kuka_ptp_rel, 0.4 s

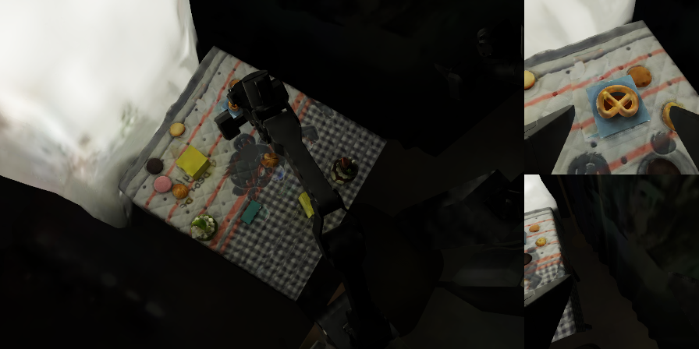R joints 1 70 75 -44 0 0, 355 -244 285, 77 1 -63, 2 -100 0, 86. L joints -13 138 123 -32 -7 -7, 617 130 98, 67 -3 -74, -5 -100 0, 85. Camera 266 352 1026, 18 -15 -97, -63 -78 0

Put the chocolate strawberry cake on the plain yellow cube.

L: PTP_REL {A1 -0.35, A2 -0.57, A3 -0.29, A4 -0.48, A5 0.15, A6 0.53}
L: GRIP(85.6)
